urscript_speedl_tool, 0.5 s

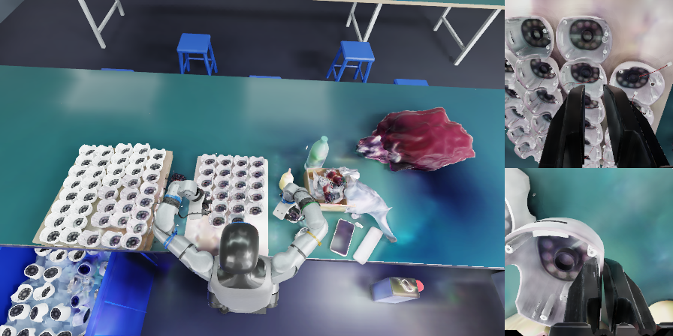R 195 1100 481, 10 99 -8, -77 12 63, 4. L -168 1023 460, 24 97 -1, -97 24 3, 14. Camera 1181, 2 84 54, 100 -3 0

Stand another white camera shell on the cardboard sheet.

speedl(in_tool([0.041, 0.015, -0.008, 0.01, -0.05, -0.56]), a=5) # right
rq_move(255) # right
speedl(in_tool([0.001, 0.001, 0.001, 0.00, 0.00, 0.00]), a=5) # left
rq_move(214) # left
